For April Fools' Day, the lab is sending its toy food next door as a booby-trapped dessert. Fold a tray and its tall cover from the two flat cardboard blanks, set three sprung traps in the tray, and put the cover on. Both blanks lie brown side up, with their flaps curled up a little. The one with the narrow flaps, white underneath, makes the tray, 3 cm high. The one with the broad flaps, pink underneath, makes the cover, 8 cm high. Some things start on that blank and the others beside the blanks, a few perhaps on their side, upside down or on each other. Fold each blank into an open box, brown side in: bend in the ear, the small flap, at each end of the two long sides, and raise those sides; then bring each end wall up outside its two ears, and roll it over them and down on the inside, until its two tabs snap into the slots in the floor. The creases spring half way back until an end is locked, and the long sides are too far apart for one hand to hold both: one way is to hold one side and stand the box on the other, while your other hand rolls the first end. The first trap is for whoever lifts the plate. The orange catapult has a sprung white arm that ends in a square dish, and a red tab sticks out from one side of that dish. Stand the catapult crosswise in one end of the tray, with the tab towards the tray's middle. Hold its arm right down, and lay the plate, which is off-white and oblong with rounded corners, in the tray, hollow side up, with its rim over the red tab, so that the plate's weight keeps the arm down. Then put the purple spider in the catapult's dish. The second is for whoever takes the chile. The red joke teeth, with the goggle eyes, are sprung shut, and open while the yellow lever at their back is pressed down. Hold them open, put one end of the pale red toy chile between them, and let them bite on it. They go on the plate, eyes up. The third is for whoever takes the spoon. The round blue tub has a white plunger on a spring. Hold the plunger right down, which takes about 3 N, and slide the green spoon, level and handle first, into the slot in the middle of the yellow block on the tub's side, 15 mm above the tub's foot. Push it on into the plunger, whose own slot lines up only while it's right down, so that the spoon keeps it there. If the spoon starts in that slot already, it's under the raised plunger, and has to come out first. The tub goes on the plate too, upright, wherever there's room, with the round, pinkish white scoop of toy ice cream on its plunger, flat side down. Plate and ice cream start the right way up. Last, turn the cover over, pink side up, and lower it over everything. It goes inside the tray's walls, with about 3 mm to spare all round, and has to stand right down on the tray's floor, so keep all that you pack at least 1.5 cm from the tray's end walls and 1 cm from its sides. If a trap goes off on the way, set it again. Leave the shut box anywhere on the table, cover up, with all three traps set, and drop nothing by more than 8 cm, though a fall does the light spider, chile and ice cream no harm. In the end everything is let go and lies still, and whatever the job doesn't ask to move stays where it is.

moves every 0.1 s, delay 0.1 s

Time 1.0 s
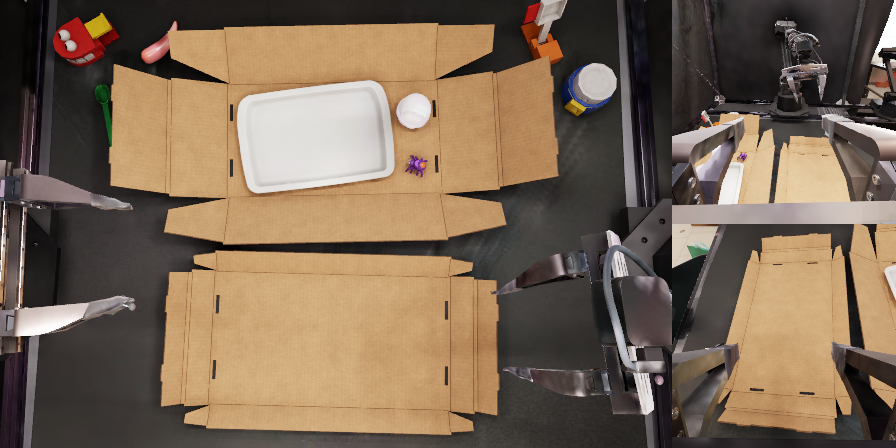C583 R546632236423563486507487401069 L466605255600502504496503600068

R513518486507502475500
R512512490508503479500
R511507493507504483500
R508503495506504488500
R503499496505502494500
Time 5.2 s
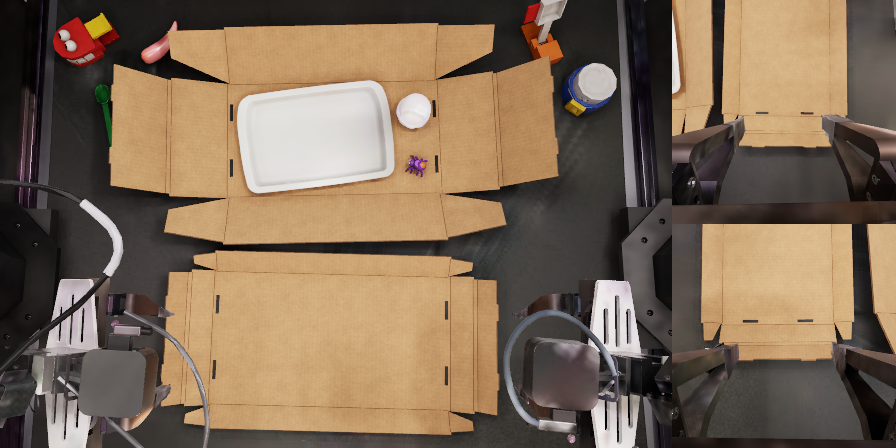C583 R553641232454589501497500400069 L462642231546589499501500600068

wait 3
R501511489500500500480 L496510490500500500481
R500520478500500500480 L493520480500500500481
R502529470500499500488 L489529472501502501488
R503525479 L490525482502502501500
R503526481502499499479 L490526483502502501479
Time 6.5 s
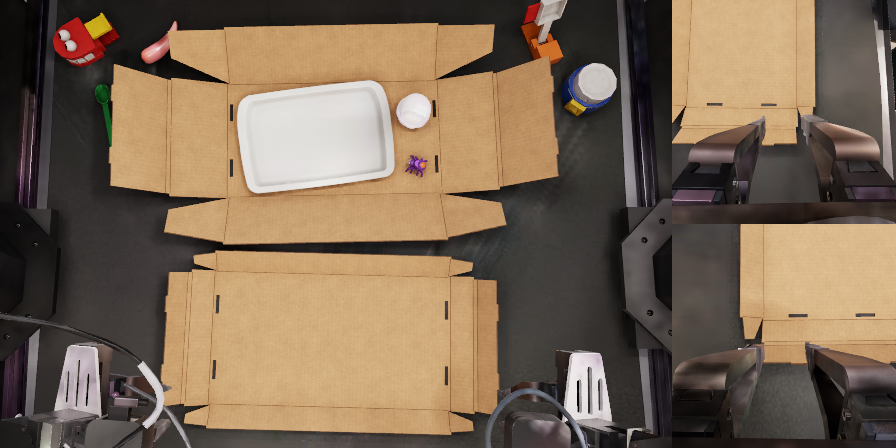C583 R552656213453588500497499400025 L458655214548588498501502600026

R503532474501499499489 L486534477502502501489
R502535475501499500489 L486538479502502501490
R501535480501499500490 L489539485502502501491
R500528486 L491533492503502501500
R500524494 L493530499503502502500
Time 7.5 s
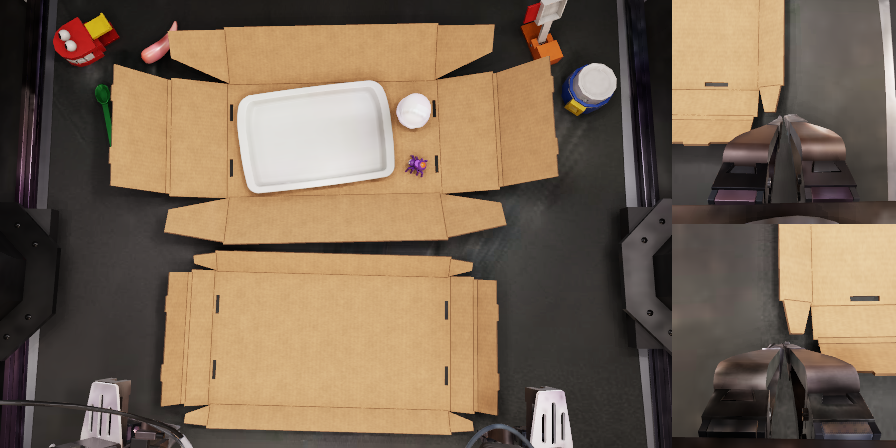C583 R552677201453588500497498400000 L455676202548588497502502600000

R505510505 L495512508
R505510507 L495511508
R505510506 L495512508
R506512506 L495513508
R506512507 L495513508
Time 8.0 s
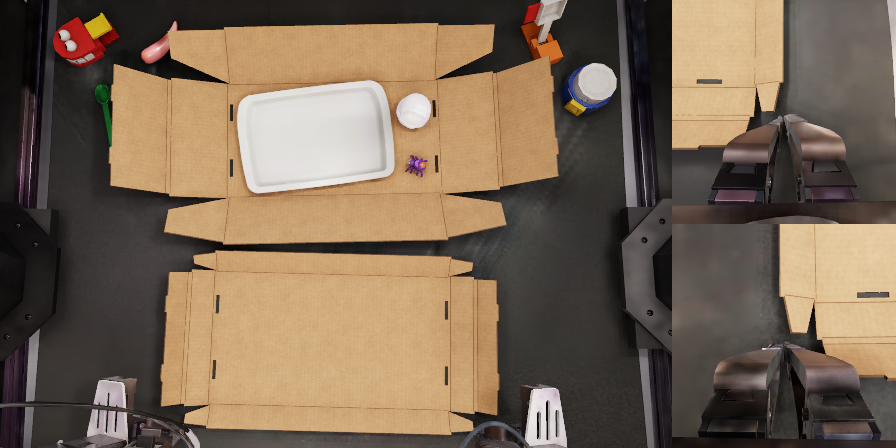C583 R552680201452588500497498400000 L455679202548588497502502600000

R507511507 L495511509
R507510508503500498500 L494509509
R508510508503501497500 L493509509503500502500
R508510509503501497500 L493509509503500502500
R509510509503501497500 L493508509502500502500
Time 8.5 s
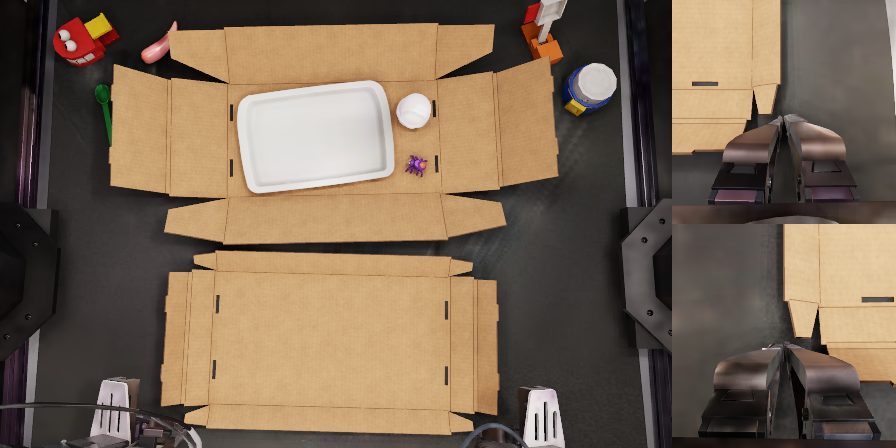C583 R551680200451587499498497400000 L456680202549587496503503600000

R508510508502501497500 L493508510502500502500
R509510509503500497500 L492509509503500502500
R508510509502501497500 L493509511503499503500
R509510509503501497500 L493508510503499503500
R508510508502500497500 L493509510503499503500
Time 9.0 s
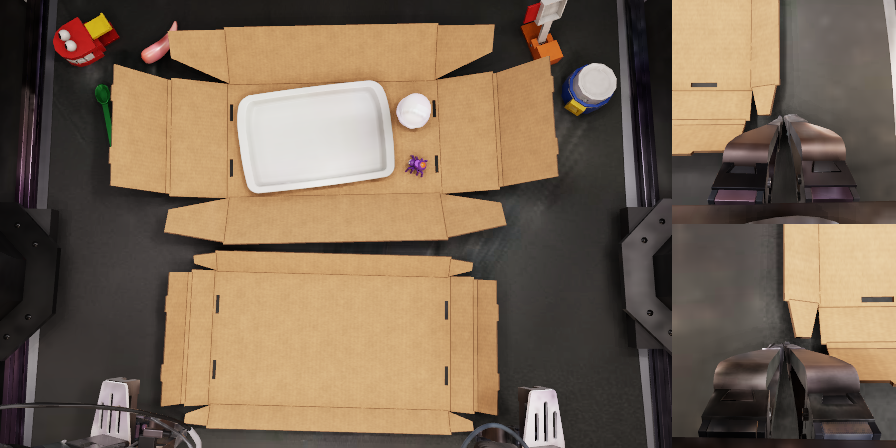C583 R551680200451587499498497400000 L456680201549587496503503600000

R509510509503500497500 L492509511502499503500
R508510509503501497500 L492509511503499503500
R509510509502501497500 L493508510503499502500
R508504508502500497500 L492503511503499503500
R507497507502500498500 L492498512503499503500
R501497510502501498500 L499498513503499503500
R494497512 L506499514502498502500
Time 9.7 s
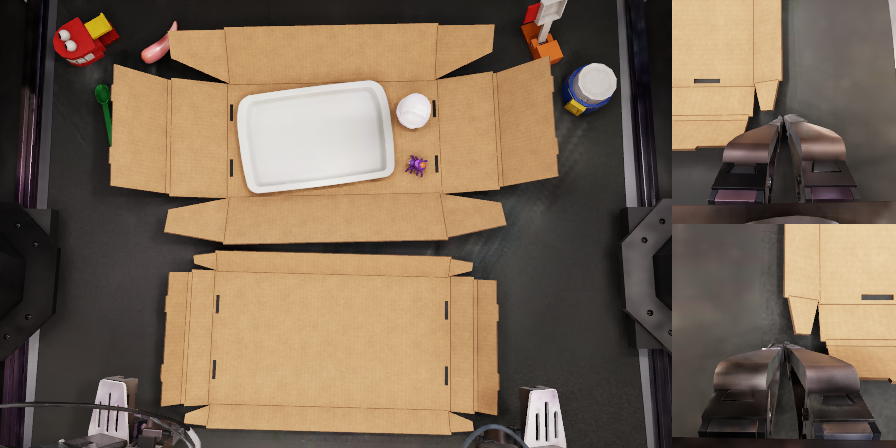C583 R552680200453588499499499400000 L455680202547588497504501600000

R488494513 L512495513
R485492514 L515492512
R485490511 L516490509
R483488510 L517491508
R483489510 L518491507
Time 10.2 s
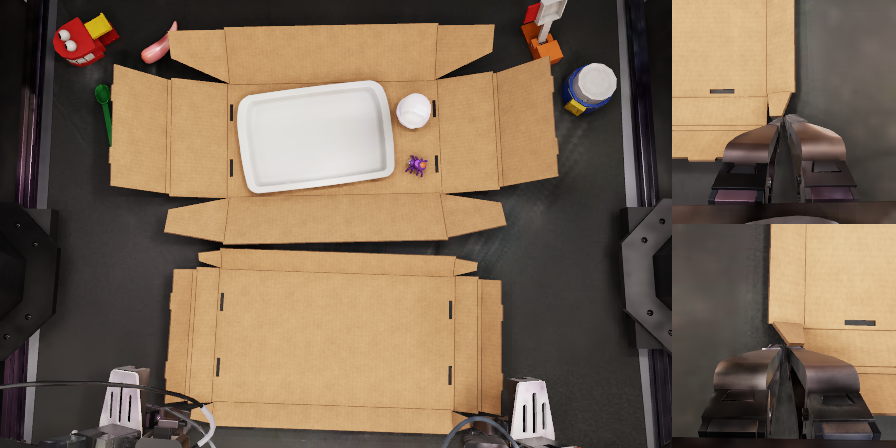C583 R548678204454589501499500400000 L459678206546589499504499600000

R482489510 L518492507
R488492508 L512494506
R494494506 L506497505
R508488502 L491491503
R519481500 L479484502
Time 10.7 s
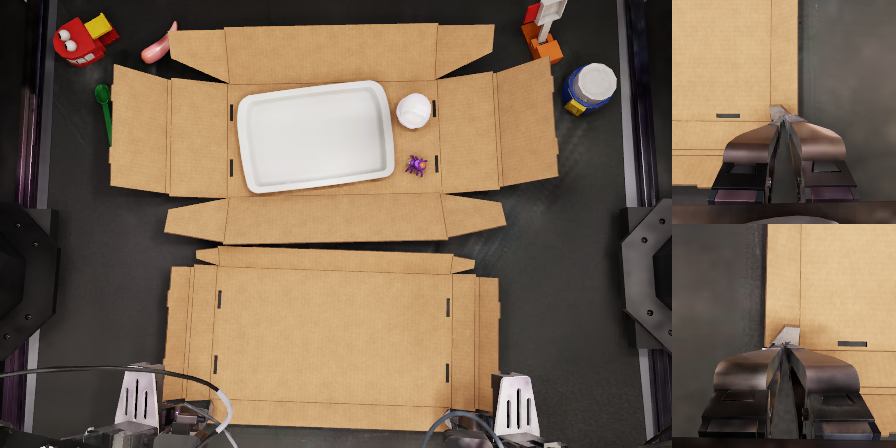C583 R543676205454589501498500400000 L464676207546589499502500600000

R524471507 L476473509
R525466514502500499500 L476469517502501501500
R518475530503501498500 L484478533504499502500
R514488540504501497500 L489492542505499503500
R511498545505502497500 L493501547505498503500
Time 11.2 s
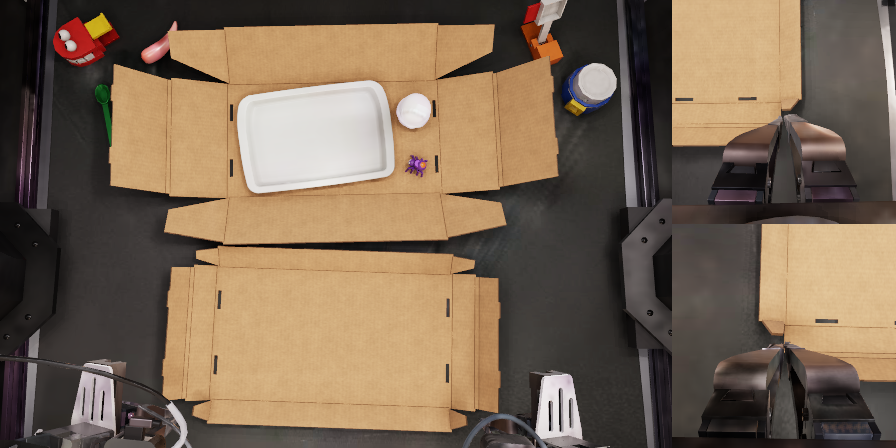C583 R550664209453588501500501400000 L457664211547588499504498600000

R510501547505503497500 L494503548505497503500
R511502547505503497500 L493504549505497504500
R511502546504503497500 L493505546506498504500
R511503547504503497500 L492506546505498503500
R512503547505502497500 L492506546505498503500
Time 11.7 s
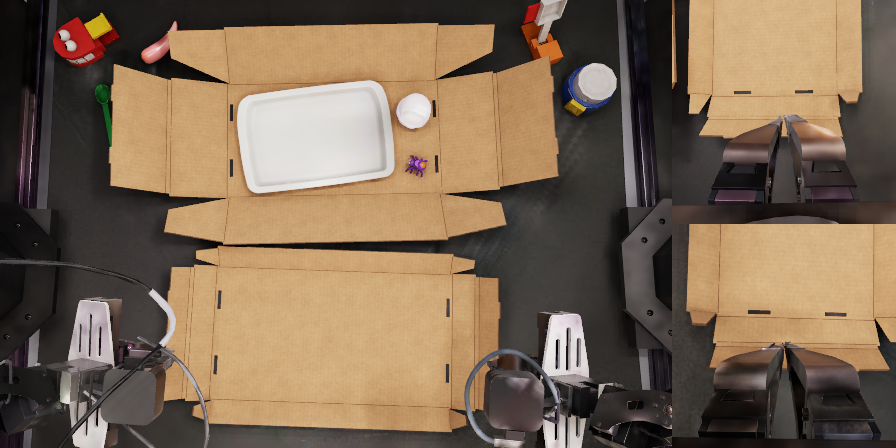C583 R552663227456589508499508400000 L456663229544589506503492600000

R511503545504502497500 L492506545505498503500
R512503545504502497500 L492506545505498504500
R512504542504502497500 L492506543504498504500
R511504538504503497500 L492506538503498503500
R510504529503502497500 L492507529502498503500
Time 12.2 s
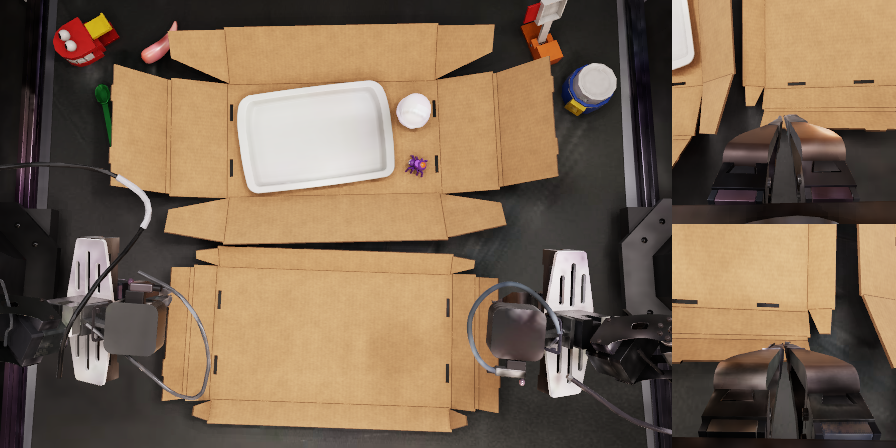C583 R554663244458590514499515401000 L455663247542590513503485599000

R509509522502502498500 L493511521502499502500
R509514517 L493515515501499503500
R508515514 L492517513501499503500
R507515512501501498500 L493516512501499503500
R507514511501501497500 L493516510501499503500
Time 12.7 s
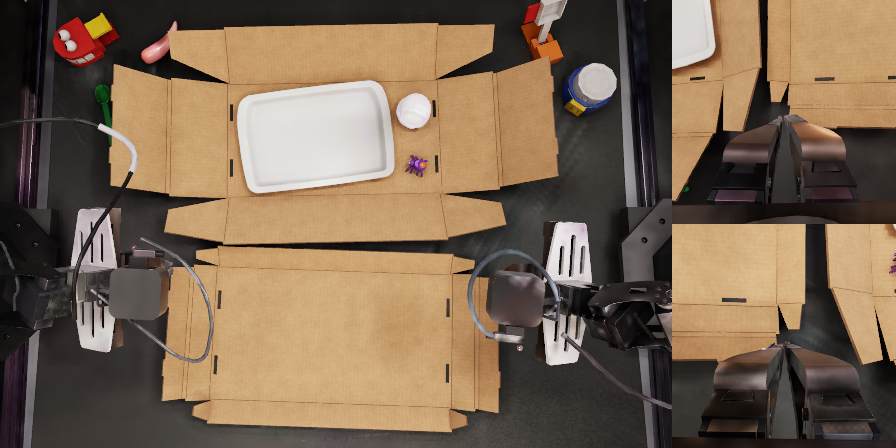C583 R555665252459590516498517401000 L454665255541590515502483598000

R508514510501501497500 L492515509501500503500
R509513510501501497500 L492514508
R508512510501501497500 L492514508
R508512509501501497500 L492513508501499503500
R507509507 L491511507501499503500
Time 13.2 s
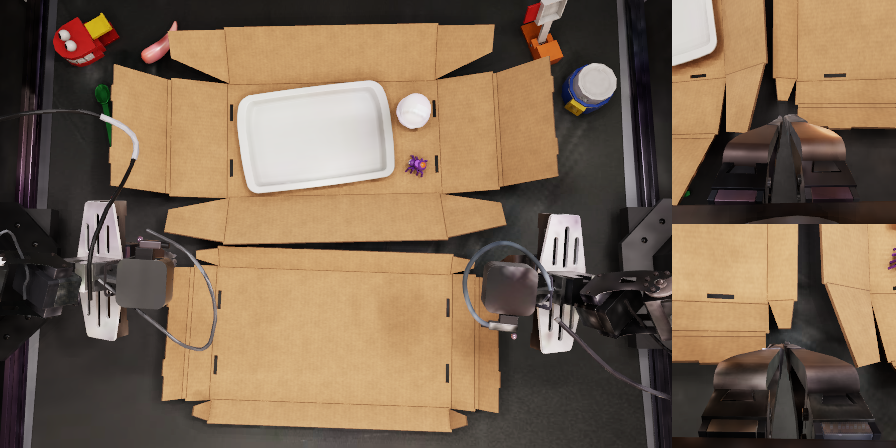C583 R555668254459590517498518402000 L454668257541590515503482598000

R508508505 L492508504
R508506504 L493507503
R507506504 L493507502
R508507504 L492508503
R508506504 L493507502
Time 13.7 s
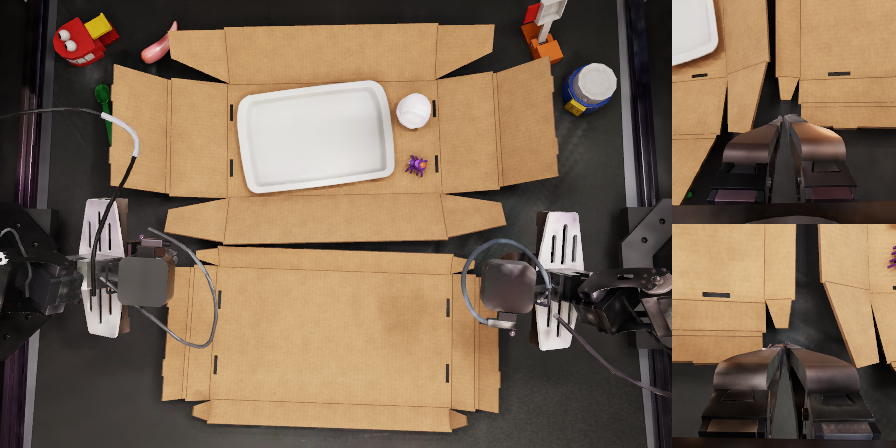C583 R556669255460590517498518402000 L454669258541590516503481598000

R505504503 L494505502
R504503502 L496504501
R502501501 L497502501
hold
hold
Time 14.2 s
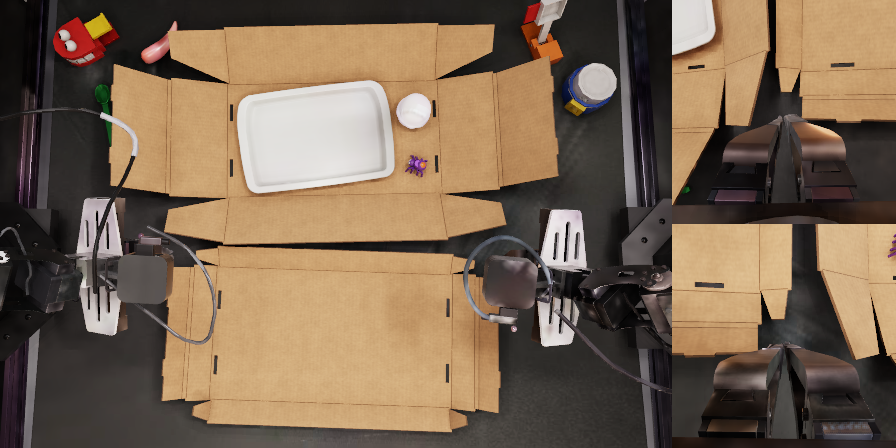C583 R557670256461591518498518402000 L452671258539591516503481598000

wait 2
R498509501 L504509501
R496518502 L508517503
R495524502 L510524504500501500500
R495525502 L510525505
R491515499 L513515500
R487505496 L514506495
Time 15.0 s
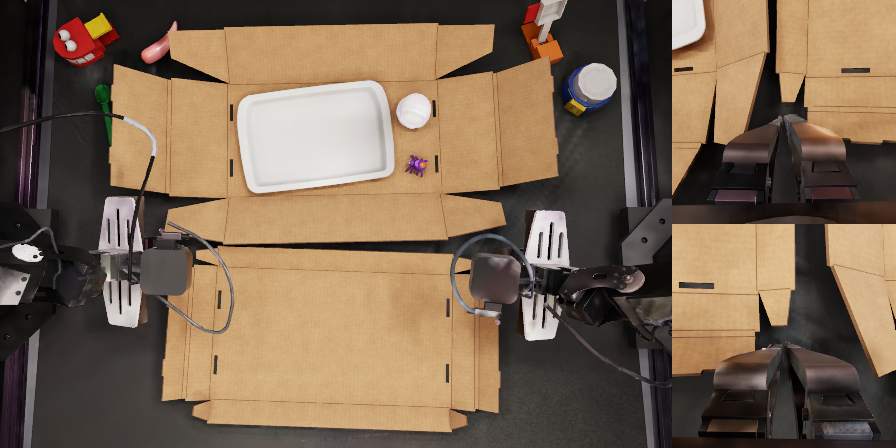C583 R556678257462591518497518402000 L455679260539591516502482598000

R483497494 L517496492
R480491493 L519491490
R480489493 L520489490
R478488492 L522488490
R478489492 L524489490
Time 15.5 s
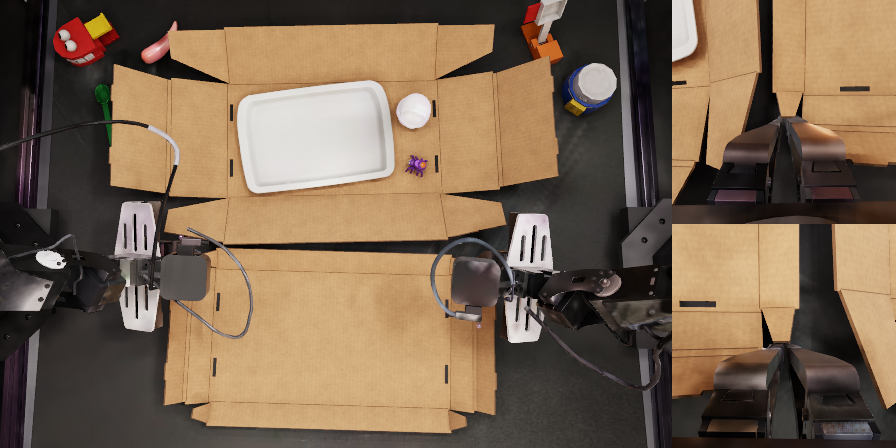C583 R551678256463591519497519402000 L460678258537591516502482598000

R477490492 L524489490
R483492493 L518491492500502498500
R488494494 L512493494500502498500
R504495498 L497495501
R515495501 L486495506
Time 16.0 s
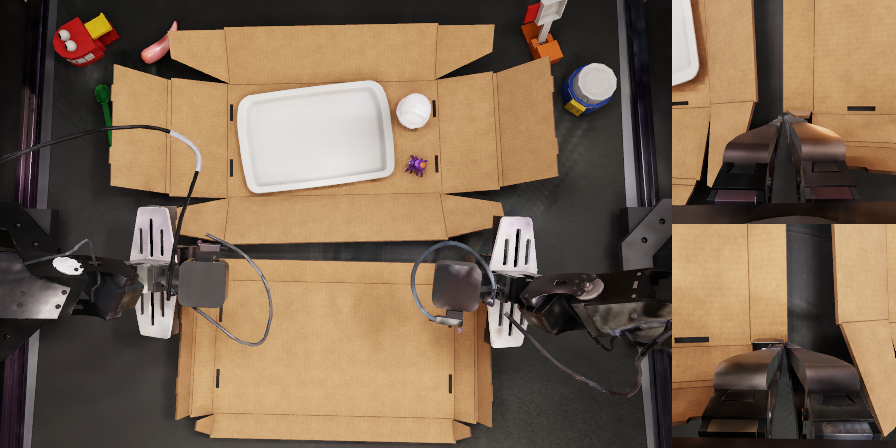C583 R546676255463591519497519402000 L465677257538591516502482598000

R523500503 L478501508
R525507503 L475508508
R516506494 L483507497
R506502487 L492503488
R500499480 L497500481
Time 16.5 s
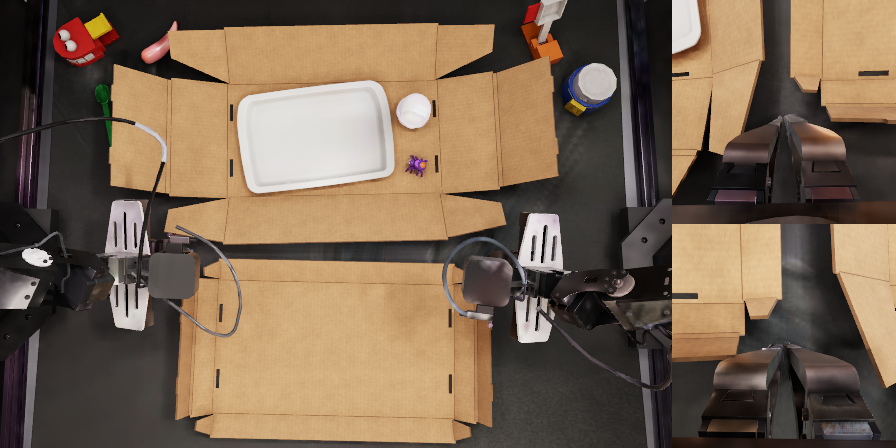C583 R554678255463591518496518402000 L457678258538591516501482598000

R499499478 L499499478
R501488484 L499498479
R501476490 L499499479
R499464492 L498488485
R500460492 L497477491
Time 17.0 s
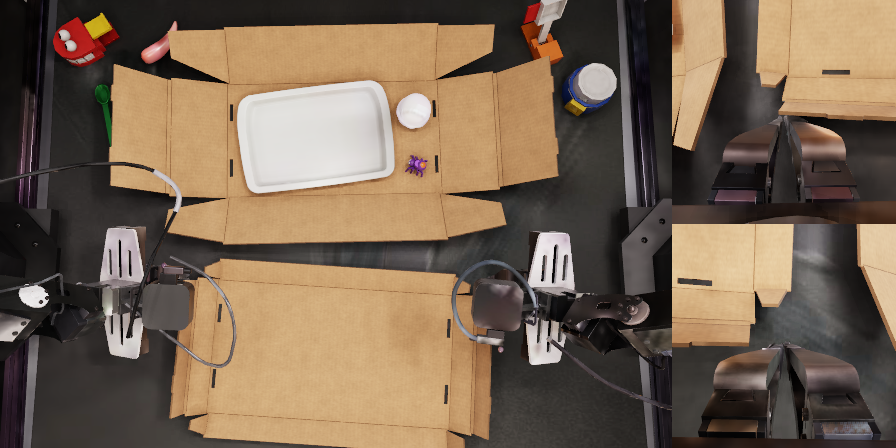C583 R557674250463591519498519402000 L455678250538591516502482598000

R499471493 L500473495
R497484494 L503477495
R495492495 L503482495
R495494495 L504485495
R494494495 L504486495
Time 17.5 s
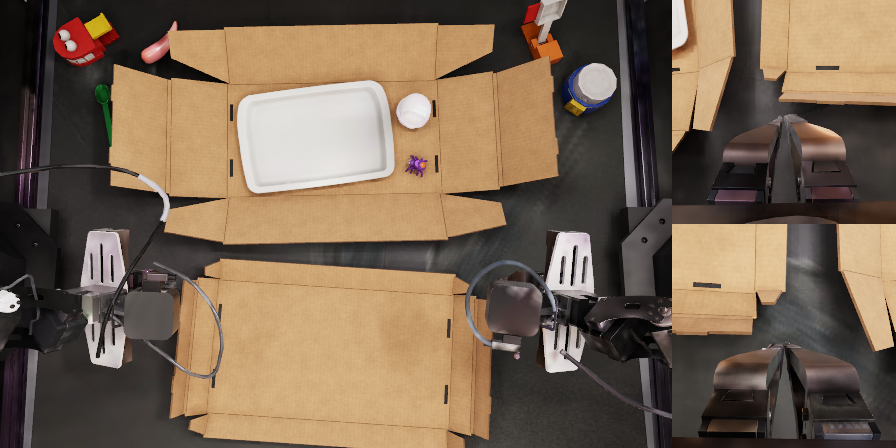C583 R558667250464591519497519402000 L453671250537591517502481598000

R494495496 L505486495
R495496496 L505486495
R498498498 L505487495
R498498499 L505490495
L506492495
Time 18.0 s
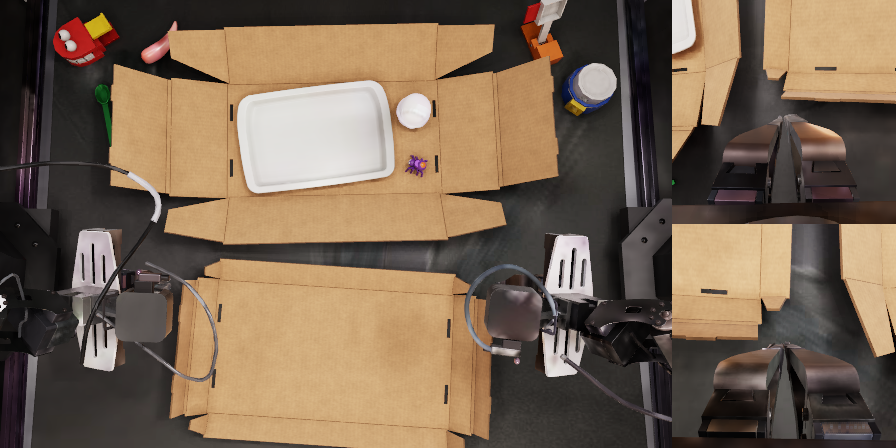C583 R557666249462591518498518402000 L453668249537591517502481598000

L506494496
L506494496
L506494496
L506494496
L504496497
L503498498
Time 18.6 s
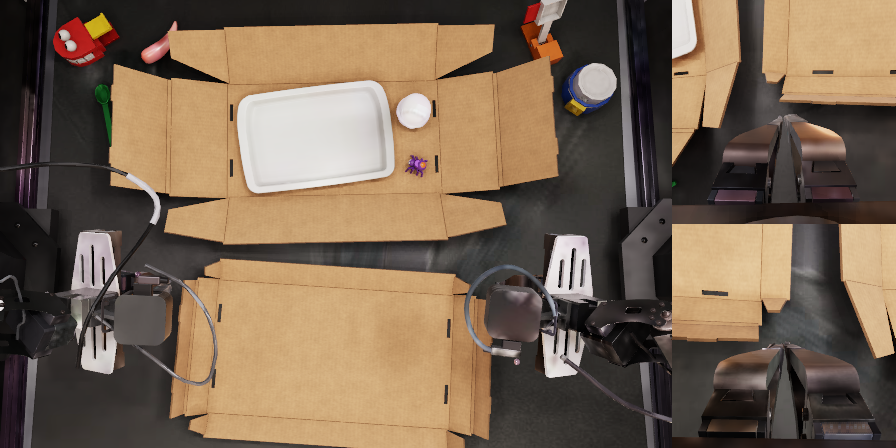C583 R556666248462591518498518402000 L453667249538591516503481598000

L502498499
L502498499
hold
hold
hold
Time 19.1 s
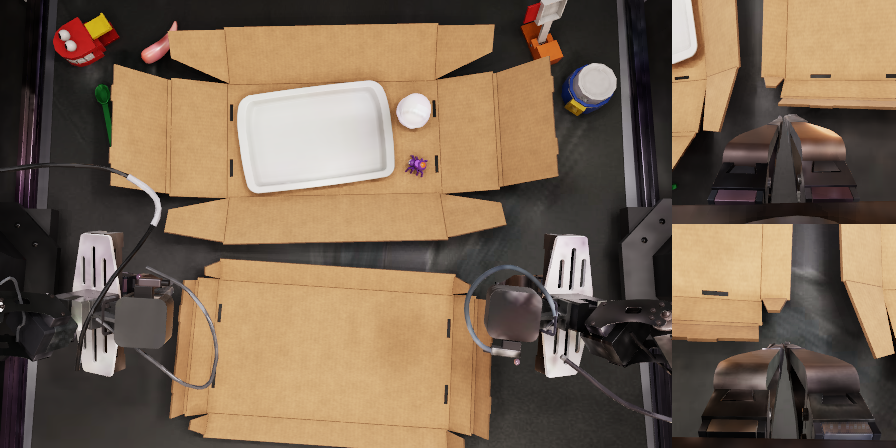C583 R556666248462591518498518402000 L454666248539591516503481598000

hold
R501488496 L515500500498500499514
R501475493 L530499500496501497508
R500467489501501501500 L540500502494500497505
R501476492 L529500503495498498500
R501483482 L530500502495498498500
R501487473 L535500500495499498500
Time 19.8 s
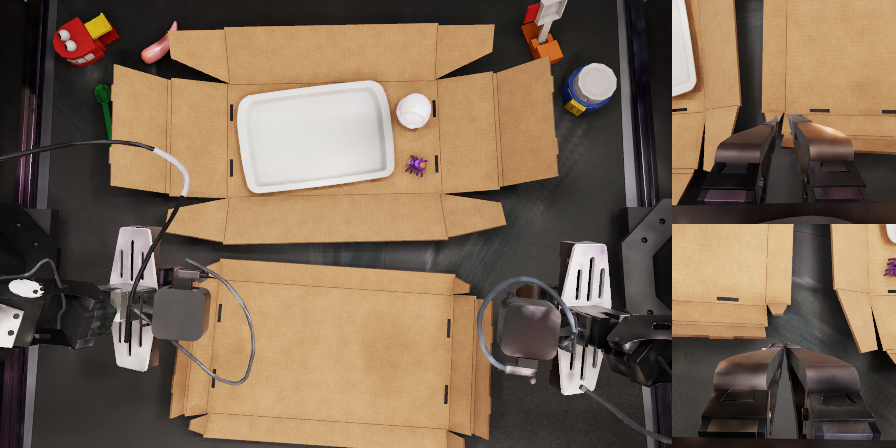C583 R556657246461590519497519402000 L466666248542590510505486599007

R500487464 L541500502494499497500
R500492474 L529500503495498498500
R501493474 L530499502495498497510
R500493471 L535499500494499497510
R501492464 L542498502494499497506
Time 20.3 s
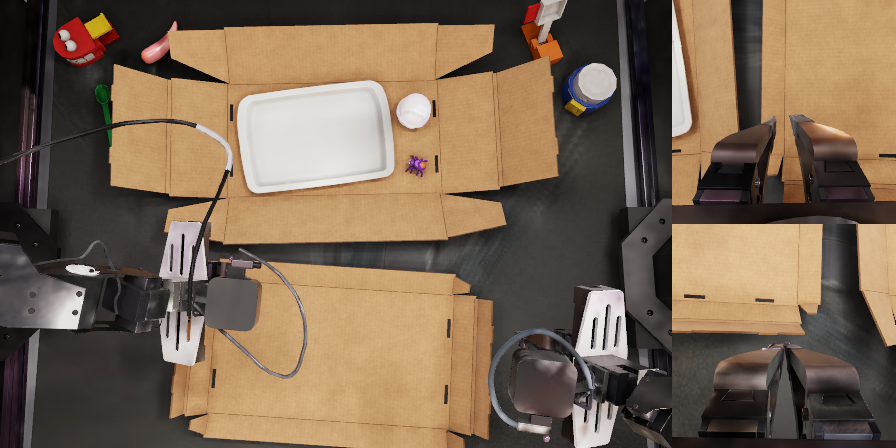C583 R557652233461590519496519402000 L480666248545589504506492600013

R501495474 L530498504495498497500
R500495474 L531498503495498497506
R500494471 L536498502494498497506
R500492463 L542498502493498497500
R501494473 L530497503495498497500
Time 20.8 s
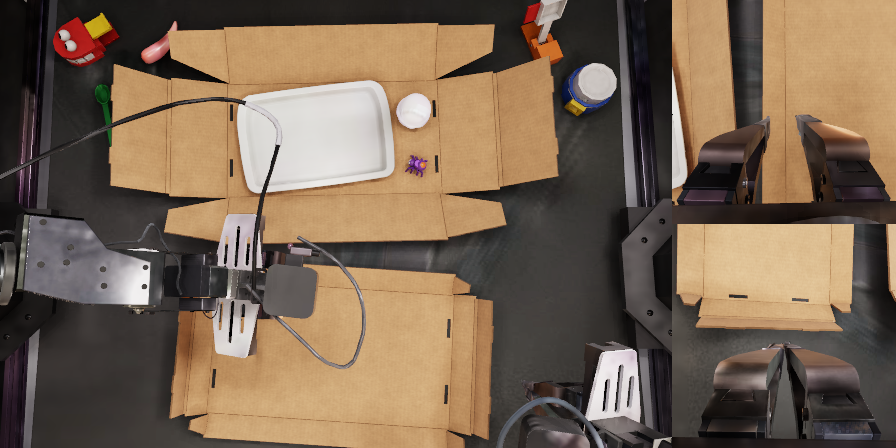C583 R557649220461590519497519402000 L495665249548587498507499600022

R500497487 L530498503494498497506
R501500497 L533499502494499497506
L535499503494499497500
L531498503494498497500
L521503504496498498500
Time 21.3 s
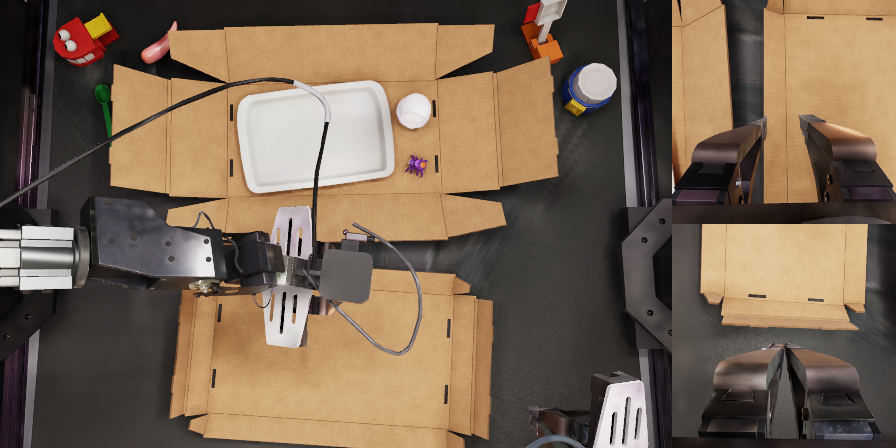C583 R558647215461590519497519402000 L509666249551585491508506600027

L512509505497498499500
L506509506498498499500
L505508506498498498500
L505505506498498498500
L504505505
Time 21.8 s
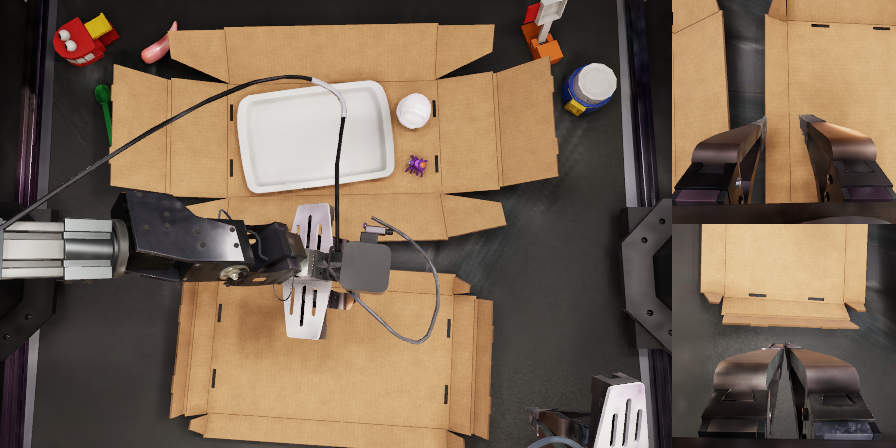C583 R558648215461590519497520402000 L513671250552585488508509599027

L503505505
L503505505
L503503505
L503500505
L502498504
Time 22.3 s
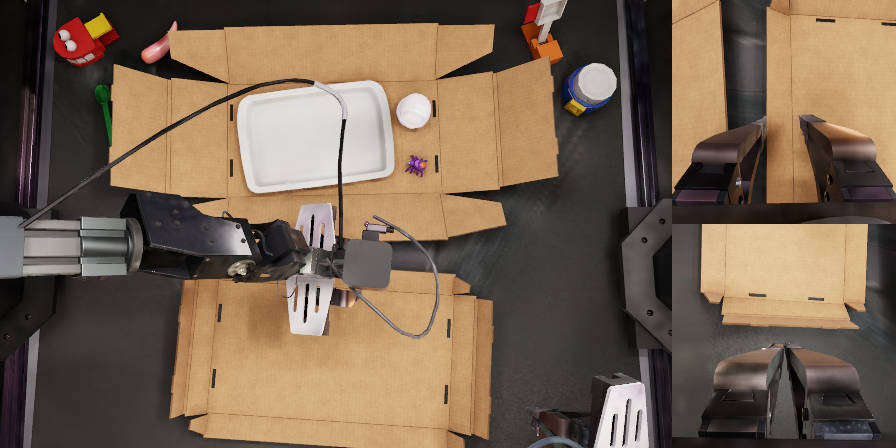C583 R558648215461590519497520402000 L513674250552585488508510599027

L502496504
L502496505
L502497504
L501497505
L501497503
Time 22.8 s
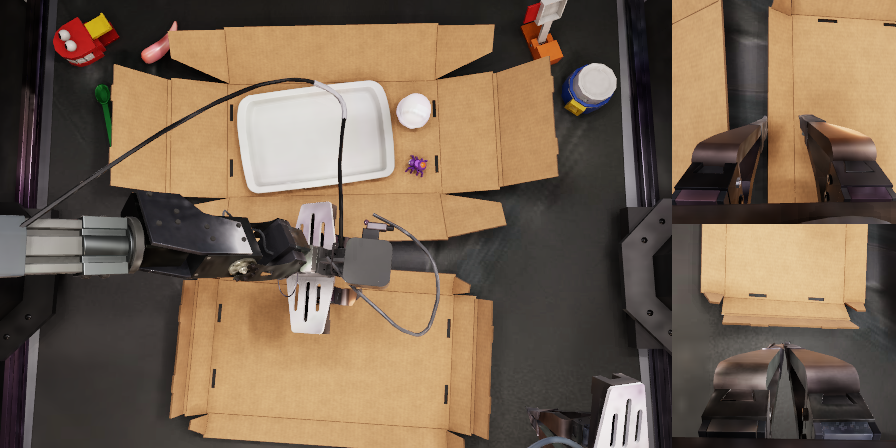C583 R558648215461590519497520402000 L514674251552584488507510599027

L501497502
L502496500
L500497501
L501497500
L501497500
L501497500
L501497500
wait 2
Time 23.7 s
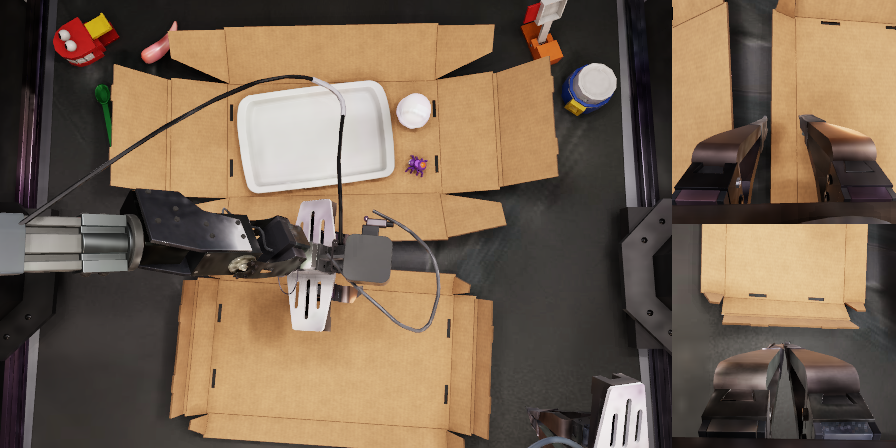C583 R558648215461590519497519402000 L514674251553584488506510599027

hold
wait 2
L499505500
L500508503
L499512502
L498517502
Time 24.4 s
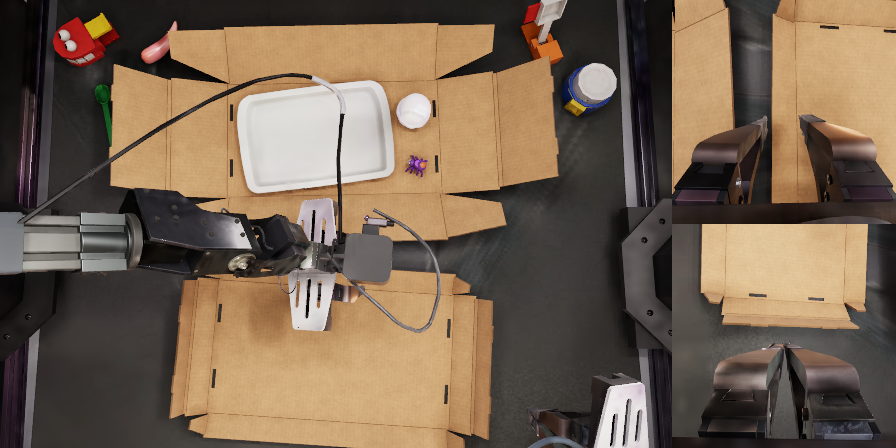C583 R558648215461590519497519402000 L515673252554583488507510599027

L496521501
L495521500
L494520500
L493516497494500503500
L492514493488500504500
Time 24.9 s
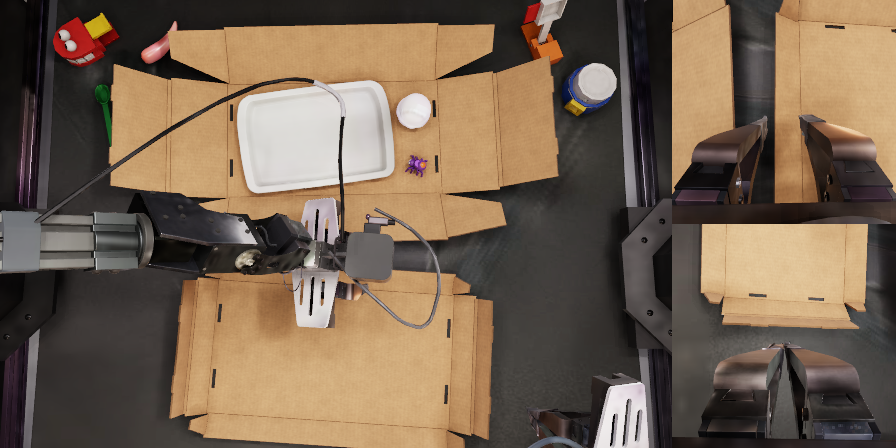C583 R558648215461590519497519402000 L516676252556582487507510599027

L492512495487499504500
L492511495484499505500
L493510494482499505500
L495508494480499505495
L496506495479500505495
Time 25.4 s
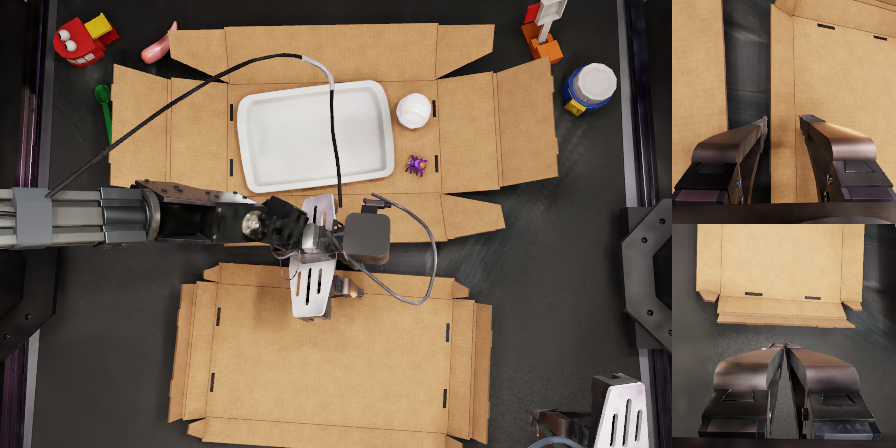C583 R558648215461590519497519402000 L514677250554579470507531595027

L497506496486500503500
L497507497493500502500
L497508496
L497508497
L497507497
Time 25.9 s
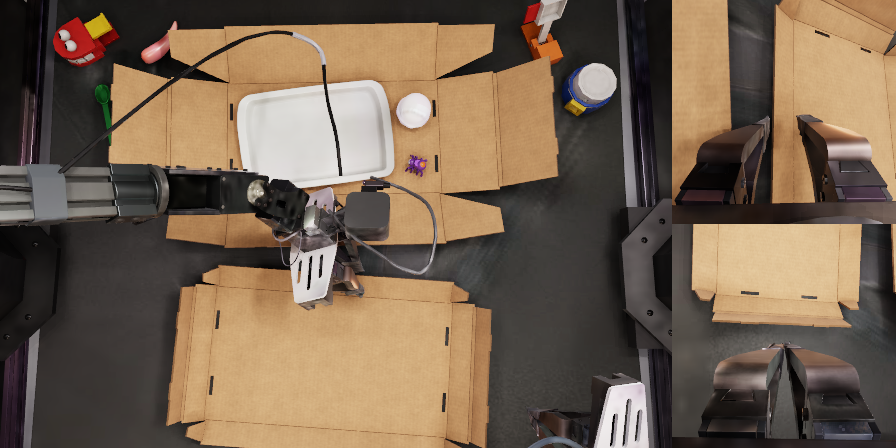C583 R558648215461590519497519402000 L514676249553575460505545589023

L497507496
L498506498
L498504498
L499503499
hold
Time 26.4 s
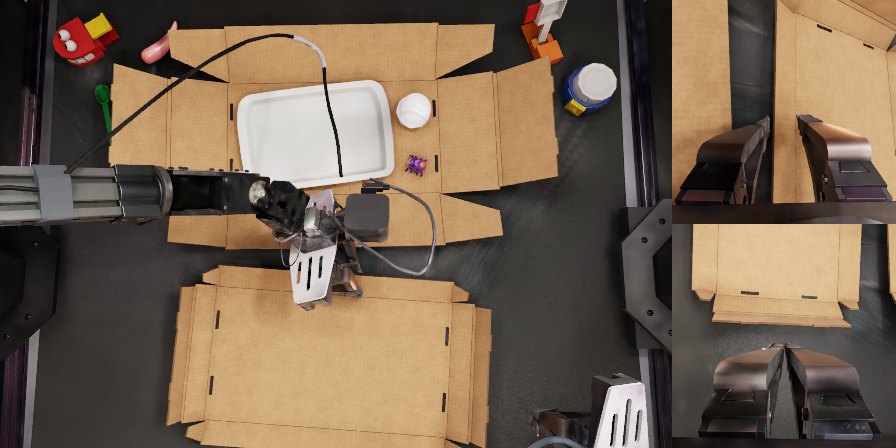C583 R558648215461590519497519402000 L514678249552575459505545589023

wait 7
L500499500
hold
L500499499500501500489
L500498500500500500489
L500498500500500500482
L501497500500500500488
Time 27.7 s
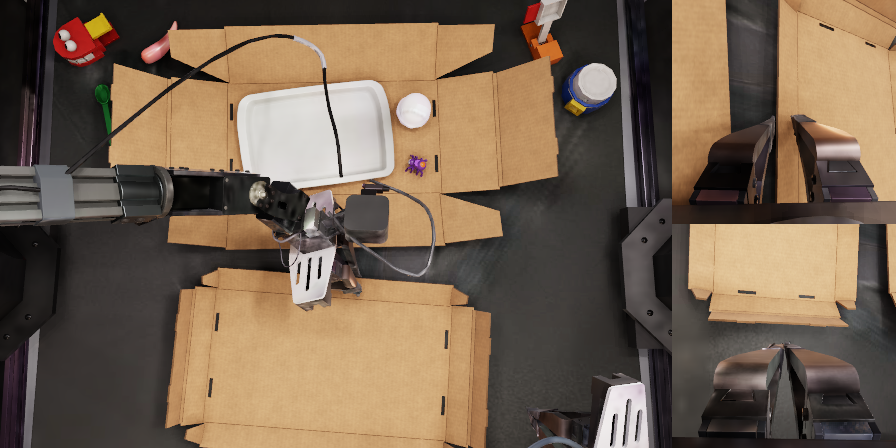C583 R558648215461590519497519402000 L513678249551575458505546589012

L501498501501500500491
L500498501501500499491
L500496498506501499491
L499493496512501498491
L499491493516501498492
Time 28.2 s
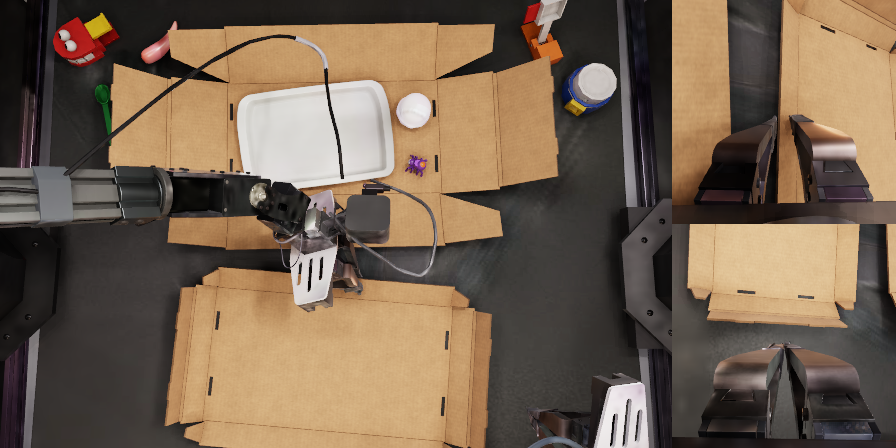C583 R558648215461590519497519402000 L514678249552576461505543590009

L497491491516501498493
L497494493511501499494
L497496496506501499495
L497498499502501499495
L497498500501500500496
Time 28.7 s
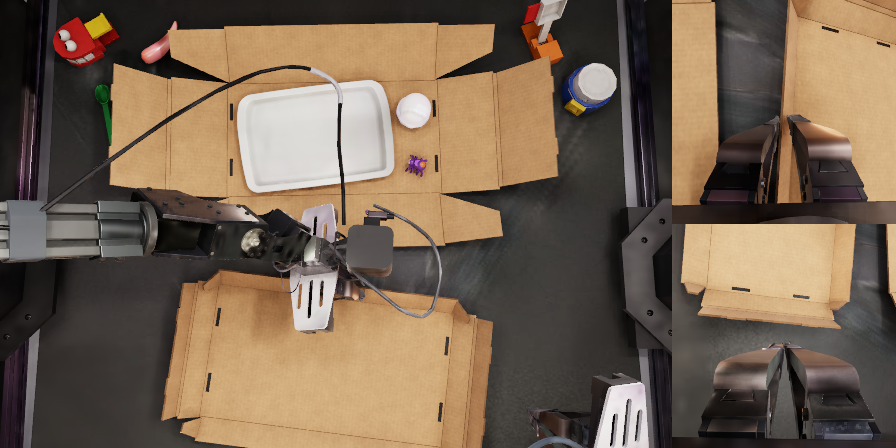C583 R558648215461590519497519402000 L514676247552581473506528596006

L497498500
L497498499
L498498499
L499499498
hold
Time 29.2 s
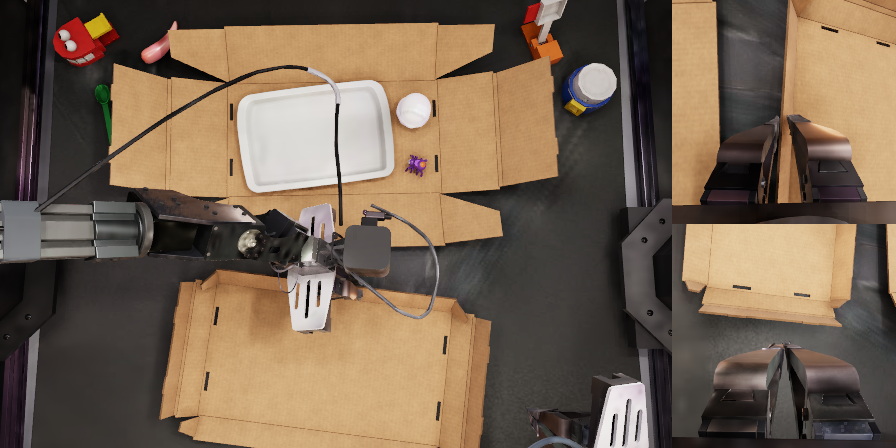C583 R558647215461590519497520402000 L514675247552581474506527596005

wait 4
L500500500500500500514
L500500499500501500512
L500500500500500500509
hold
hold
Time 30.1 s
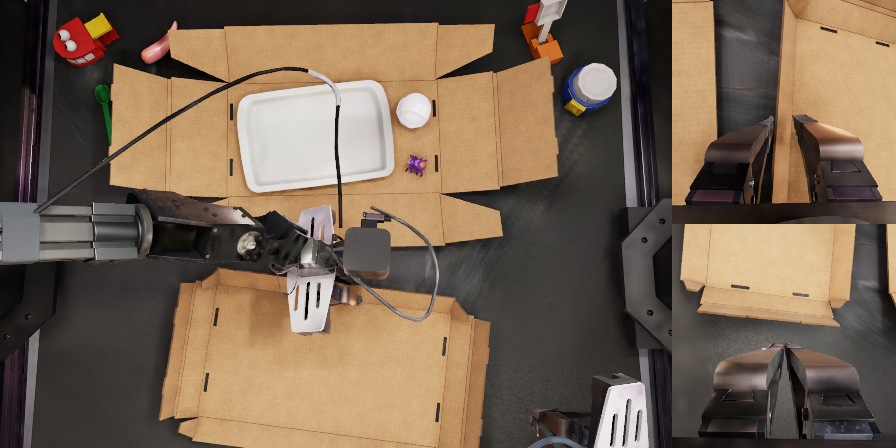C583 R558647215461590519497520402000 L514675246552581474506527596016

hold
L500503501495501500500
L499506501490503501500
L499507502490502502500
L500510505489501503500
